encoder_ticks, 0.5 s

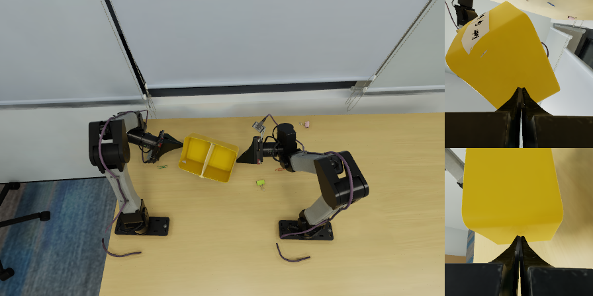R joints 19 93 33 33 -66 29, 240 -55 130, 5 98 -18, 60 -17 -78, 0. L joints 8 115 70 -77 62 -70, 288 182 138, -13 -91 -40, 97 -3 -25, 0. Camera -183 5 989, 48 1 -88, 3 -100 0
2265,3103,2429,2427,1297,2378,0,2135,3353,2841,1167,2753,1254,0

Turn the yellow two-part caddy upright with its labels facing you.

2266,3148,2467,2351,1389,2631,0,2088,3395,2843,1086,2667,952,0
